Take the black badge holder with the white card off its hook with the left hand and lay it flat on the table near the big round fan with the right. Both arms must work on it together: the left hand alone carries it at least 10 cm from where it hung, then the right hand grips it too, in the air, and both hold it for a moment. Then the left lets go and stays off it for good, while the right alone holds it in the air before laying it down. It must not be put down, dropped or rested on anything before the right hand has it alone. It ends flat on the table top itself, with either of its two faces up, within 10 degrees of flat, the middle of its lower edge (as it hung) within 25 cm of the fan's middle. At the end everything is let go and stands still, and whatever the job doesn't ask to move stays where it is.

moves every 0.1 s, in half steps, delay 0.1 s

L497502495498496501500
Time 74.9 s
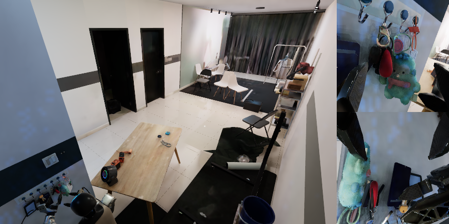C528 R295800444405469491490503599080e382813431 L282784443482466592596474510080e328808375

L495504487498490504500
L491506475495480507500
L486506467493474511500
L480506461490466515500
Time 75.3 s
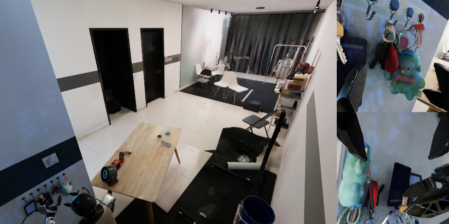C528 R295800444405469491490503599080e382813431 L280786439473469591595477520080e330810373

L472508456488460516500
L467508454487458517500
L465508455486458515500
L462510457483458514500
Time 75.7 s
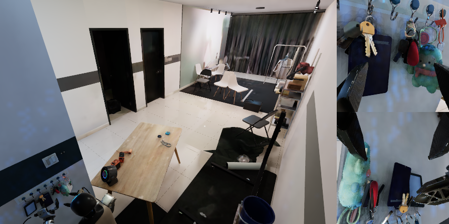C528 R295800444405469491490503599080e382813431 L275789431454473585589487544080e334813370

L458512459483458514500
L453514462482458513500
L451516463482456513500
L446520466480458509500
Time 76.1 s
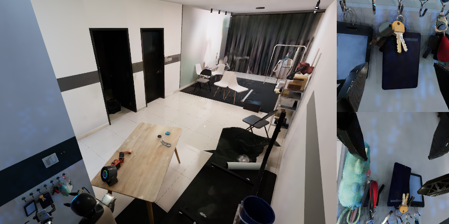C528 R295800444405469491490503599080e382813431 L267791425436477573575498566080e335814369

L449518471480462509500
L464512481485474506500
L469510486489478504500
L470508487490480503500
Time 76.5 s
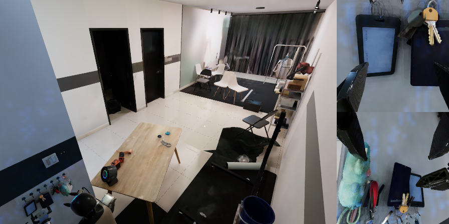C528 R295800444405469491490503599080e382813431 L259794421424481562562507578080e333813370

L471506489490480503500
L481504490492488502500
L484502493493490504500
L485502495493490504500
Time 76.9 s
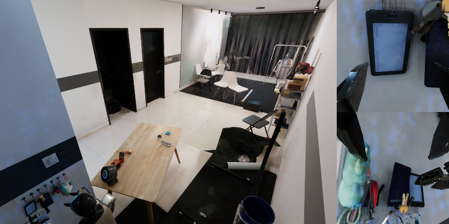C528 R295800444405469491490503599080e382813431 L256795420419483556555511583080e332812371

L483502494493488504500
L483502494494490501500
L484500496494492501500
L485500495495492503500
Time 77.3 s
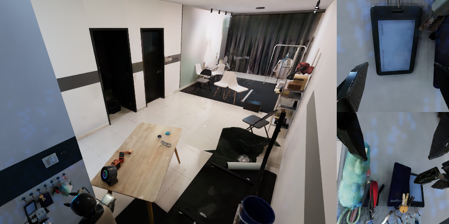C528 R295800444405469491490503599080e382813431 L253796419416484552550513585080e331811372

L488500495495494503500
L494498497
L496496498
L498496497
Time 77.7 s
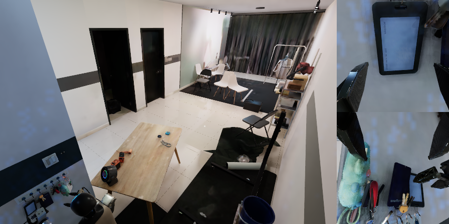C528 R295800444405469491490503599080e382813431 L252797419415484550548515586080e330811372

L498494497
L499494498
L499494498
L498494497
L499494498
L499494498
L499494498
L499494498
L499494498
L499496498
hold
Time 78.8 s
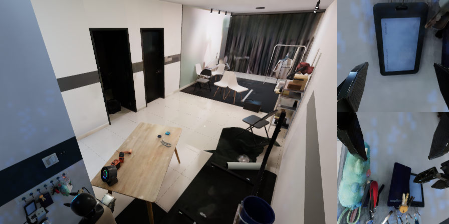C528 R295800444405469491490503599080e382813431 L252796418415484550548516586080e330811372

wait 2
L495496503
L490494506504500502500
L490498506
L489500504
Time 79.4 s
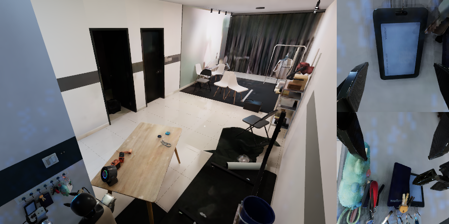C528 R295800444405469491490503599080e382813431 L251795420415482550548516586080e329810373

L486498503501500502500
L486498503
L486502503
L487500505503500501500
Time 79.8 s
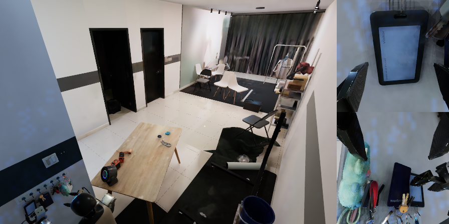C528 R295800444405469491490503599080e382813431 L249795421416481551548516586080e327808374

L489500504
L489500504
L486500503
L488498502
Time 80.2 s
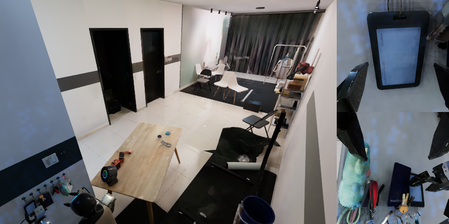C528 R295800444405469491490503599080e382813431 L247794422416480551548516586080e325806375

L488500502
L486500503
L486498503
L489500504
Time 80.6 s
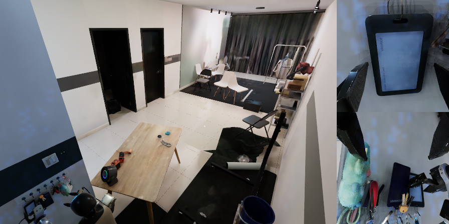C528 R295800444405469491490503599080e382813431 L245794423416480551548517586080e323803376

L490500503
L489500501
L491500500
L491500500
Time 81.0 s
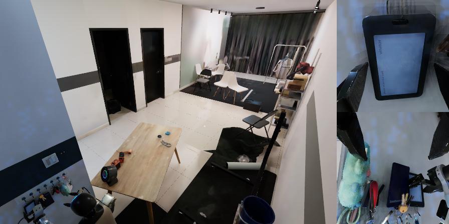C528 R295800444405469491490503599080e382813431 L244794424416480551548516586080e322801377

L492498502
L500500500500500500500
hold
L502498499
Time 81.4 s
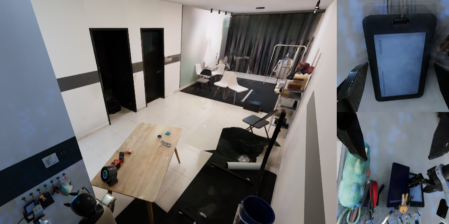C528 R295800444405469491490503599080e382813431 L243794424416480551548517586080e321801377

hold
hold
hold
hold
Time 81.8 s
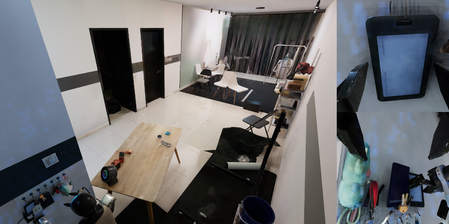C528 R295800444405469491490503599080e382813431 L243793423416480551548517586080e321801377

hold
hold
hold
L500500500501500502460
L500500500501500502460
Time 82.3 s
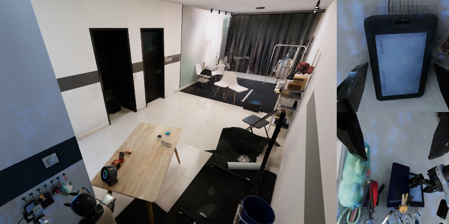C528 R295800444405469491490503599080e382813431 L244794424416479551548516586068e322801377

L500500500500500500460
L498500501500500500460
L498500501500500500460
L501492497
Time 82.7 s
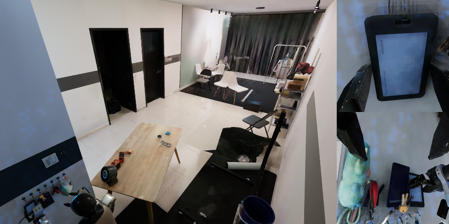C528 R295800444405469491490503599080e382813431 L244793424416479551548516586068e322801377

L501484495
L506476490
L507474489
L513478486
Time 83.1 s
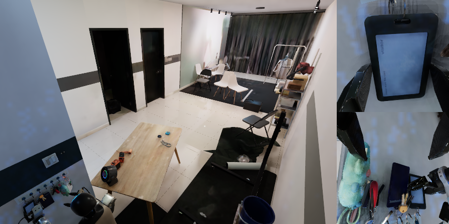C528 R295800444405469491490503599080e382813431 L244791422416479550547517587068e323803376

L514482485
R504500500497496499500 L526486476
R506500499495494496500 L535488469
R512498498490488494500 L553490468505508497490
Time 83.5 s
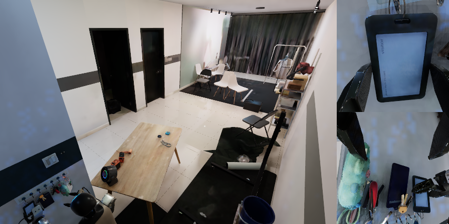C528 R295801443405470490489504599080e383814432 L248791418416480550547517587068e327808373

R517494497486482492500 L567488476510518494490
R523494496481476488500 L564486496516528488490
R528494496478474485500 L556486509519534485490
R529494495476472486500 L549492518521536481490
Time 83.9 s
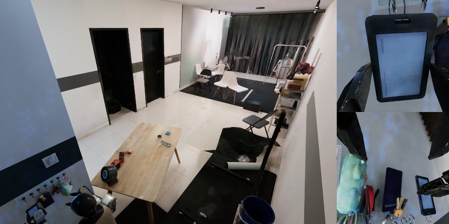C528 R299801443405476481477513596080e386813434 L259789416422481560560507580068e333813368

R531492494473470485500 L548500519520538479490
R531492494473470485500 L546500520519538477490
R532492496473470485500 L546502520519538477490
R530494497473470485500 L547502517519538477490
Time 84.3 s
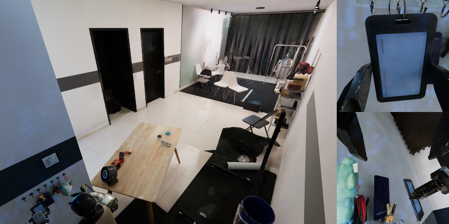C528 R304800441407481467463529588080e390812439 L267789419435483574576490564068e335815367

R531494498473470485500 L547504517522538478490
R531490498473470485500 L547502517522538478490
R533488497473470485500 L545502518521538476490
R533488497473470485500 L544502516519538477490
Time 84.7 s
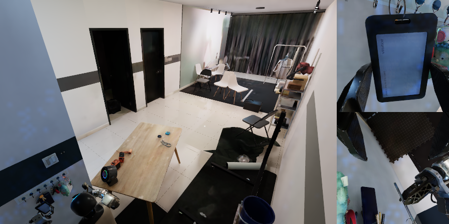C528 R310800440413485453452546575080e391810444 L275789423450480585586473544068e336815367

R531490498473472485500 L546504515519538477490
R531492501475474484500 L546504515521538476490
R529492502476474486500 L544506516521538476490
R525490504478478490500 L544506516521540476490
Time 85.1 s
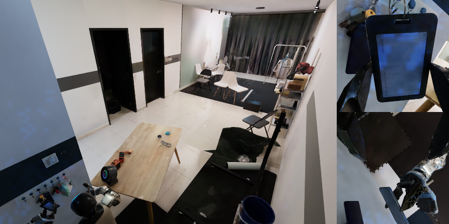C528 R315799438421486440445560558080e392807448 L283789426468475591589459520068e336815367

R524490505479480491500 L544504516521540476490
R521490504483484491500 L546502515521538476490
R517492506486488492500 L546500515521538476490
R512492505488492495500 L546500515521538476490
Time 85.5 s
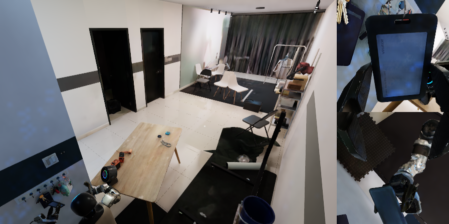C528 R319799438427485433444568546080e392805451 L291789429485468593584447495068e336815367

R508490507490494499500 L547502517521540476490
R505490509494498501500 L548500516521540476490
R503492510 L546500515519536477490
R502492508 L531498510514526485490
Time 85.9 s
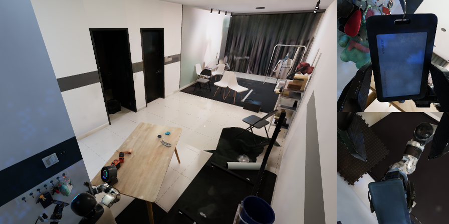C528 R320799438429484431443571542080e392804452 L299790431500458591573438471068e336815369

R500492509 L527498510511520487490
R500492509 L526500508512518489490
R500492509 L525500507512518489490
R500492509 L516500504508514491490
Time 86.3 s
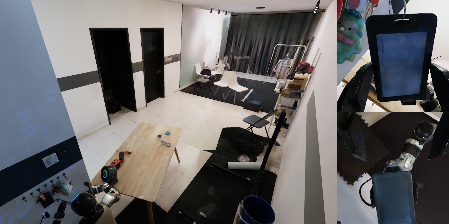C528 R320799438429484431443571542080e392804452 L303790433508453588565436460068e337815370

R500492509 L514498504507512492490
R500492509 L515498503507512492490
R501494506 L516498504508512491490
R500498504 L516496504508512493490
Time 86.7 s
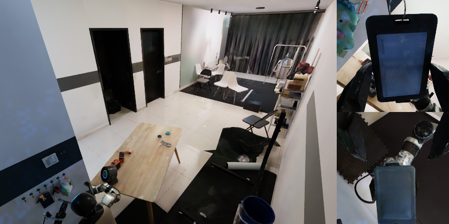C528 R320798438429483432443571542080e392804452 L305790434511450586561435455068e337815371

L514496504508510493490
L508498502506508494490
L503498501504504495490
hold
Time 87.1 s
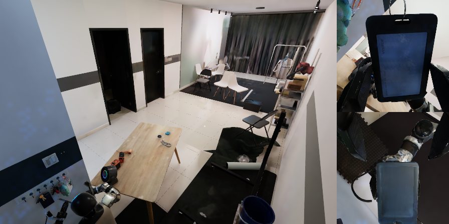C528 R320798439429483432443571542080e392804452 L307790434513449585557434451068e337815371

L502496499
L502496499
hold
hold
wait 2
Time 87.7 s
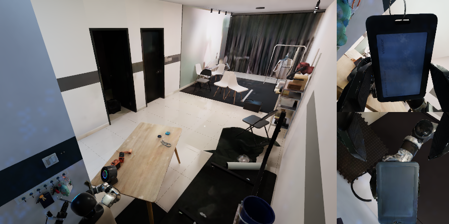C528 R320798439429483432443571542080e392804452 L307790434513448584557434450068e337815371

hold
hold
hold
R493496492
R485494486497502499500
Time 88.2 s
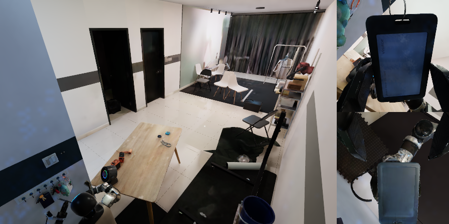C528 R320798439429483432443570542080e391805452 L307789434513447584557434450068e337815371

R476490474496504500500
R473486469494504501500
R477486472495502503500
R480488477
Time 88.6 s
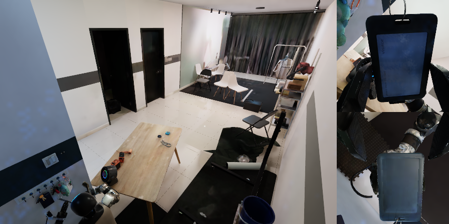C528 R315796435426482435444571543080e389806450 L307790434513447584557434450068e337815371

R484492479
R485494478
R488494479
R489494481
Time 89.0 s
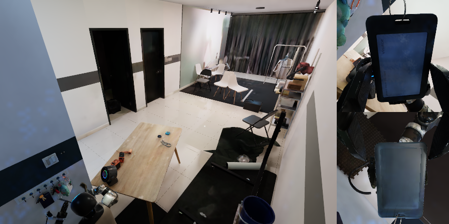C528 R312796433426481435445571543080e387807449 L307790434513447584557434450068e337815371

R489492481
R493494483
R497496486
R500498488
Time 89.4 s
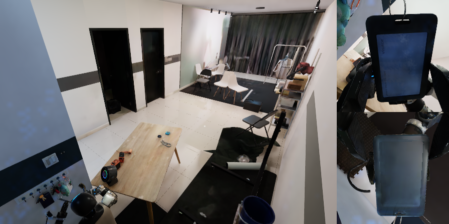C528 R311795432426481435445571543080e386807448 L307790434513447584557434450068e337815371

R500496488498498501460
R501496490498498501460
R498500492497498499460
R498500492497498499460
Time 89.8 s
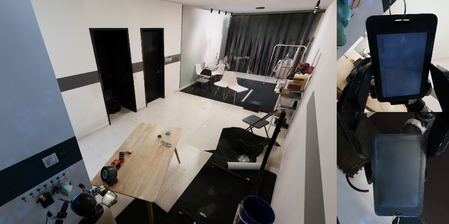C528 R311794431426481435444571543068e386807448 L307790434513447584557434450068e337815371

R498500492497498499460
R501500495
R502502496
R502502496
R502502496
R502502496
R502502496
R502502496
R502502496
R502500496
R502500496
R502500496
R502500496
R502500496
R501500495
R502498496
R501498497
R501498497
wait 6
L500500500501500502514
